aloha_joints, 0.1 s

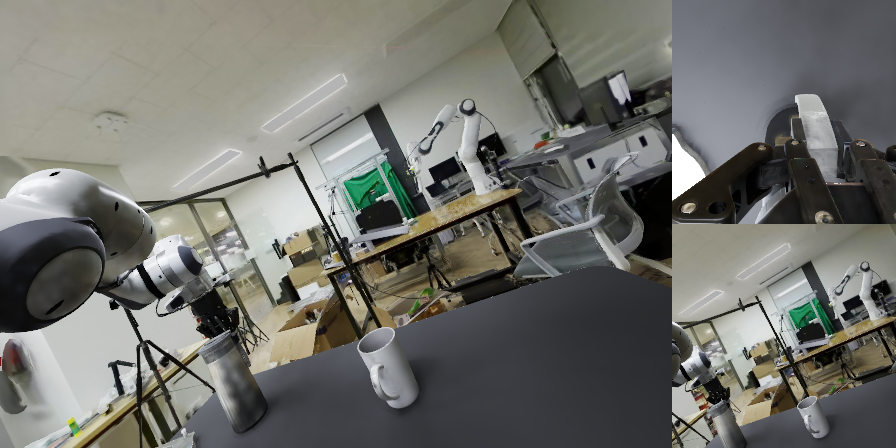R joints 5 70 46 -50 -48 114 -152, 748 354 200, 15 4 -99, 21 -98 -1, 25. Camera 204 -303 375, 94 34 0, 31 -84 -44
[0.085, 1.221, 0.797, -0.874, -0.833, 1.994, -2.647, 0.28]

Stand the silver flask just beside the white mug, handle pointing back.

[0.077, 1.187, 0.810, -0.886, -0.825, 1.963, -2.647, 0.00]
